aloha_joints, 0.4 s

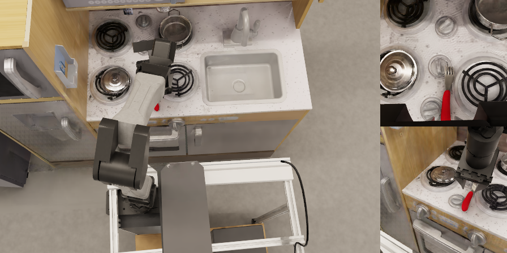R joints -15 89 55 -33 -17 -20, 306 -46 66, 43 18 -88, 18 -98 -12, 30. Camera -141 -126 1128, 30 -2 -95, -6 -100 0
[-0.260, 1.556, 0.956, -0.573, -0.293, -0.349, 0.41]

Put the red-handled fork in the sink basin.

[-0.249, 1.618, 0.923, -0.468, -0.283, -0.325, 0.42]
